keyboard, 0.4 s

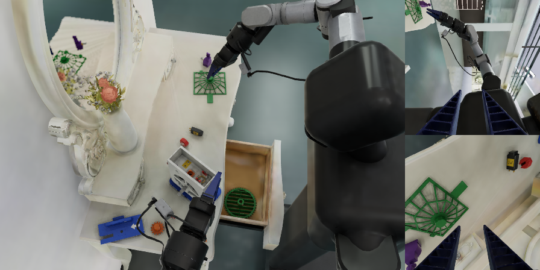R 35 1014 839, -47 84 -27, -48 -50 -72, 40. L 37 750 304, 35 0 94, 0 -100 0, 36. Camera 1124, 0 87 49, 100 0 0

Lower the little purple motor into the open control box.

R> d2 r1 w58 i12 e2 l7
